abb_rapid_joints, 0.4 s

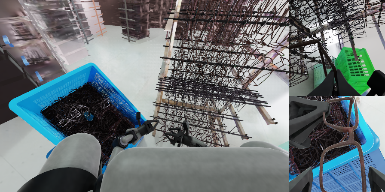R joints 46 42 4 -126 31 8 -44, 341 -93 630, 52 82 -24, 68 -57 -46, 62. L joints 38 16 -5 -121 51 43 -34, 391 -25 672, 54 -84 -3, -27 -20 94, 2. Torso joints 520. Base. Camera 66 60 1238, 70 0 -72, 0 -100 0
T_ROB_R: MoveAbsJ [46.2,42.3,4.1,-125.9,30.7,7.7,-44.4], vmax, fine, tool0;
T_ROB_R: g_MoveTo 61.7;
T_ROB_L: MoveAbsJ [37.8,15.6,-5.1,-121.3,50.9,43.3,-33.6], vmax, fine, tool0;
T_ROB_L: g_MoveTo 2.4;
Set_torso [520.0];
Set_base [0.0,0.0,0.0];

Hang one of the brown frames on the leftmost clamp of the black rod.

T_ROB_R: MoveAbsJ [45.8,42.0,4.1,-125.9,30.5,7.5,-44.4], vmax, fine, tool0;
T_ROB_R: g_MoveTo 47.5;
T_ROB_L: g_MoveTo 0.0;
Set_base [-0.1,0.0,0.0];
